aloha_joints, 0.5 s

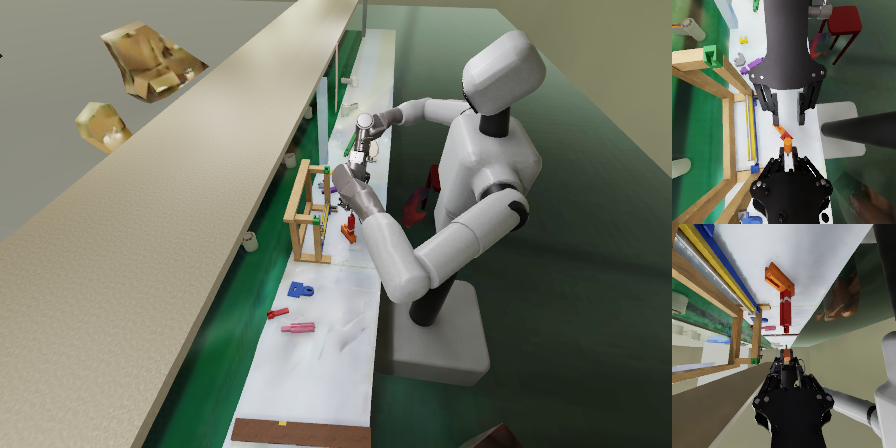R joints 48 61 -55 -110 -136 -24 -53, 359 -52 219, 3 86 -51, -100 4 0, 28. L joints -83 44 86 -110 -45 50 -46, 364 9 186, -2 -52 -85, -100 5 -1, 13. Camera 303 798 906, 10 -70 -71, -99 -15 0
[-1.440, 0.763, 1.495, -1.917, -0.788, 0.865, -0.808, 0.19, 0.838, 1.070, -0.964, -1.924, -2.380, -0.419, -0.918, 0.40]

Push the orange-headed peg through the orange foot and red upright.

[-1.443, 0.765, 1.498, -1.918, -0.788, 0.863, -0.808, 0.00, 0.845, 1.018, -0.993, -1.921, -2.409, -0.444, -0.875, 0.40]
